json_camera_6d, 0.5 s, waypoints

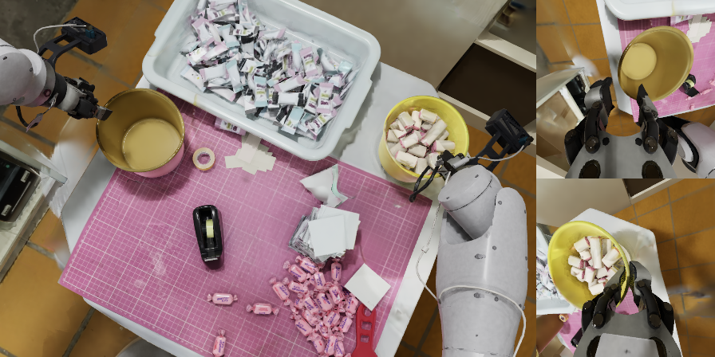R 340 -26 942, 18 -28 94, 70 71 8, 5. L -305 -126 904, 26 10 96, 83 49 -28, 40. Camera 1014, 0 -22 -98
{"right": {"position": [0.340, -0.026, 0.942], "rotation": [0.692, -0.643, -0.327, 0.698, 0.711, 0.080], "gripper": 0.005}, "left": {"position": [-0.305, -0.126, 0.904], "rotation": [0.496, -0.867, -0.050, 0.827, 0.489, -0.277], "gripper": 0.040}}

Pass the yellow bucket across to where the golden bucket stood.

{"right": {"position": [0.340, -0.025, 0.952], "rotation": [0.693, -0.643, -0.324, 0.698, 0.711, 0.081], "gripper": 0.000}, "left": {"position": [-0.315, -0.130, 0.912], "rotation": [0.492, -0.869, -0.049, 0.832, 0.486, -0.268], "gripper": 0.041}}
